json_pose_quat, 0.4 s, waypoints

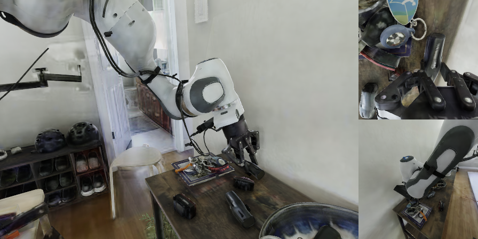R 731 58 40, 26 -25 -93, 97 5 25, 36. Camera 296 -387 404, 39 86 -32, 90 -44 -7
{"arm": {"position": [0.731, 0.058, 0.040], "rotation": [0.183, 0.687, 0.703, 0.002], "gripper": 0.036}}

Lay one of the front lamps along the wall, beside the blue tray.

{"arm": {"position": [0.726, 0.015, 0.096], "rotation": [0.181, 0.604, 0.776, 0.017], "gripper": 0.000}}
